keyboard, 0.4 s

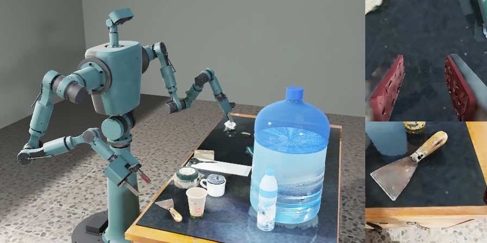R -156 771 1392, 73 63 -26, -36 3 -93, 86. L 252 732 2048, 42 90 6, 15 -1 -99, 27. Camera 871, 0 34 94, 100 0 0

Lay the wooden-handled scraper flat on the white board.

R> d19 f31 s19 i1 e10 j3
